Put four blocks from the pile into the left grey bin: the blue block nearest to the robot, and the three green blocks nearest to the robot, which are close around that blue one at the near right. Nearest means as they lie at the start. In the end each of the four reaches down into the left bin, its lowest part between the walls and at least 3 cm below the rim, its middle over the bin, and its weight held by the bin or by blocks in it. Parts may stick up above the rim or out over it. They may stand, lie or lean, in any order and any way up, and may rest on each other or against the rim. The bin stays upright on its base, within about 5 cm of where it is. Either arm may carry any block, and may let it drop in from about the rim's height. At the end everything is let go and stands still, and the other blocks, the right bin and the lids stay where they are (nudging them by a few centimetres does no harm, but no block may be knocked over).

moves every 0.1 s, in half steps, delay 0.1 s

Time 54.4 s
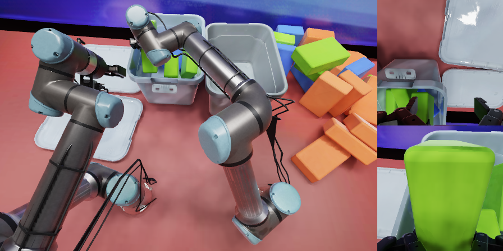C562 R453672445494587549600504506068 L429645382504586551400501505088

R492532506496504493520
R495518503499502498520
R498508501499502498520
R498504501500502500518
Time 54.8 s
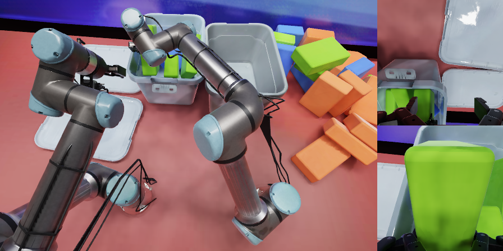C562 R452677446498588547600500503077 L429645382504586551400501505088

hold
hold
hold
hold
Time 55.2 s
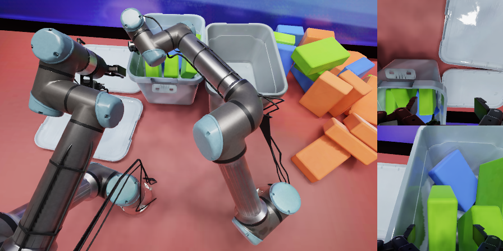C562 R452677446498588547600500503088 L429645382504586551400501505088

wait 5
R503490488
R506478477
R513458454498500499500
R518438434
R522424419496500499500
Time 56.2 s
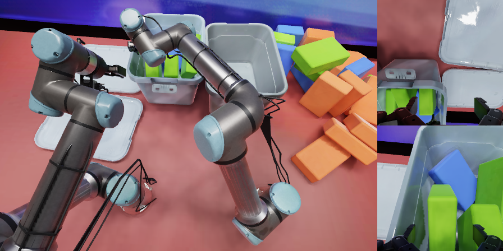C562 R452675444499588547600500502088 L429645382504586551400501505088

R525416407
R524420411
R522428417496500499500
R520444435
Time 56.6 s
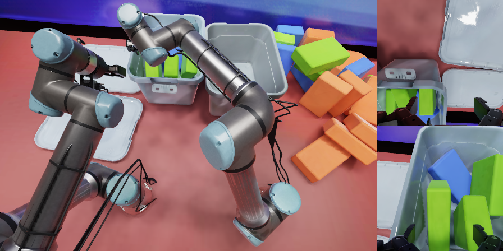C562 R455666434499589546600500502088 L429645382504586551400501505088

R516456450
R511472468
R507482481
R505490489
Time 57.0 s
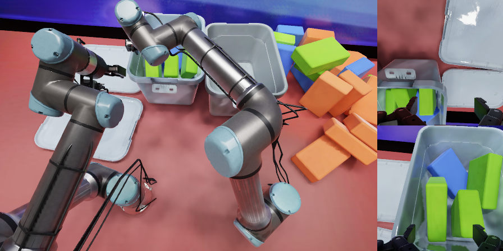C562 R456661428499589545600500502088 L429645382504586551400501505088

R504494493
R503496495
R503496497
R503496497
R503496497
R503496497
R501496498
R501498498
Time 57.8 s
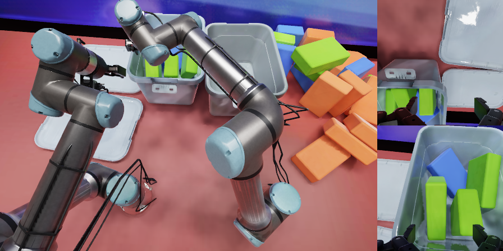C562 R457660427499589545600500502088 L429645382504586551400501505088

hold
hold
hold
hold
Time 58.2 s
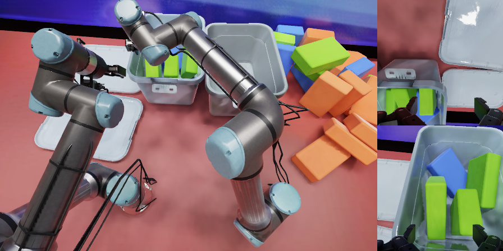C562 R457660427499589545600500502088 L429645382504586551400501505088

hold
hold
hold
hold
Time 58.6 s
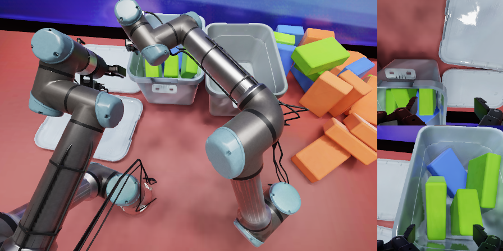C562 R457660427499589545600500502088 L429645382504586551400501505088

hold
hold
hold
hold
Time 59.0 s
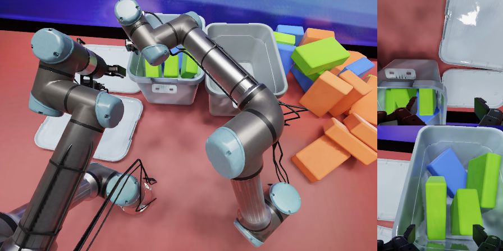C562 R457660426499589545600500502088 L429645382504586551400501505088

done
